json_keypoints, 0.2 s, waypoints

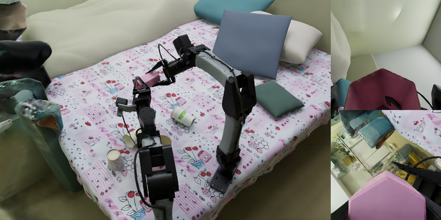R 404 -277 290, 67 63 -39, -61 18 -77, 54. L 429 -213 286, 70 -61 38, -31 21 93, 93. Camera -64 360 901, 37 -60 -71, -85 -53 0
{"right": {"points": [323.3, -352.7, 336.8, 426.8, -284.0, 318.0, 381.3, -270.9, 261.1]}, "left": {"points": [345.1, -139.8, 240.5, 411.5, -200.6, 338.0, 446.6, -224.9, 233.1]}}

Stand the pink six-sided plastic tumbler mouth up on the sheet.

{"right": {"points": [323.3, -352.6, 336.8, 426.1, -283.7, 317.3, 381.9, -271.0, 262.0]}, "left": {"points": [344.0, -141.6, 238.7, 410.3, -204.5, 334.7, 444.2, -228.0, 230.2]}}
